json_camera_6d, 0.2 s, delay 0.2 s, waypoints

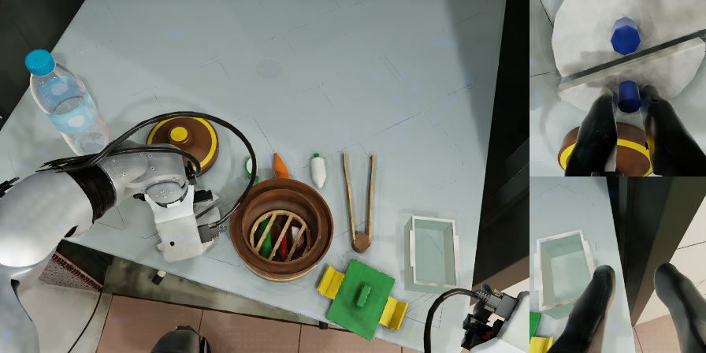R 282 149 563, 41 -50 76, 89 42 -20, 26. L -121 45 704, -1 30 96, -97 23 -8, 15. Camera 681, 0 -44 -90
{"right": {"position": [0.282, 0.149, 0.563], "rotation": [0.217, -0.757, -0.616, 0.886, 0.418, -0.201], "gripper": 0.026}, "left": {"position": [-0.121, 0.045, 0.704], "rotation": [0.248, 0.926, -0.284, -0.969, 0.233, -0.085], "gripper": 0.015}}

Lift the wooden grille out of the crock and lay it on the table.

{"right": {"position": [0.282, 0.149, 0.564], "rotation": [0.217, -0.761, -0.612, 0.884, 0.418, -0.207], "gripper": 0.026}, "left": {"position": [-0.123, 0.046, 0.705], "rotation": [0.245, 0.927, -0.284, -0.969, 0.228, -0.090], "gripper": 0.020}}
